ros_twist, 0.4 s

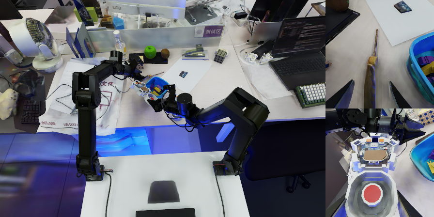R 299 33 133, 54 82 -20, 54 -52 -67, 62. L 542 103 53, 33 -69 -65, -90 -44 1, 45. Camera -171 -9 830, 52 0 -85, -4 -100 -2

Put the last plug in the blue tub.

right_twist: {linear: {x: -0.017, y: 0.016, z: -0.174}, angular: {x: -0.94, y: -0.93, z: 0.96}}
right_gripper: {position: 0.021}
left_twist: {linear: {x: 0.000, y: 0.000, z: 0.000}, angular: {x: 0.00, y: 0.00, z: 0.00}}
left_gripper: {position: 0.045}
